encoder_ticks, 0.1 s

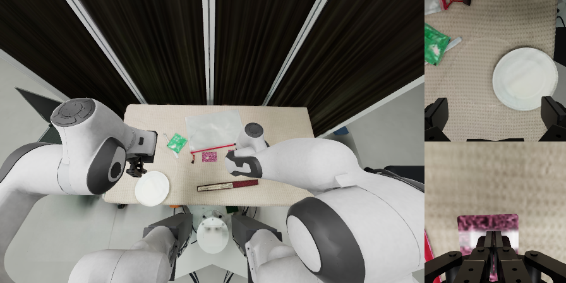R joints 10 17 4 -145 -4 162 60, 445 -141 21, 0 0 -100, -100 -3 0, 1. L joints 0 -40 0 -153 1 112 45, 333 257 307, 0 1 -100, -100 -1 0, 85. Camera 197 10 866, 36 1 -93, 3 -100 0
2156,2246,2090,403,2003,3890,2732,1,2054,1589,2050,312,2056,3324,2559,85

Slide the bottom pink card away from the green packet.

2146,2250,2087,400,2005,3893,2719,0,2054,1589,2050,312,2056,3324,2559,85
